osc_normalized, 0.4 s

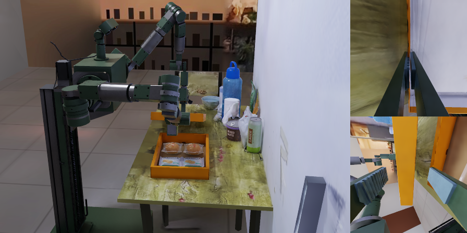R 329 43 160, 1 94 -33, 0 -33 -94, 70. L 332 449 28, 0 -34 -94, -1 -94 34, 3. Camera 516 -1777 835, -10 93 -34, 99 10 0

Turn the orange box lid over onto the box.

[0.015, 0.211, -0.059, -0.017, 0.006, 0.011, -0.59, 0.000, 0.000, 0.000, 0.000, 0.000, 0.000, 1.00]
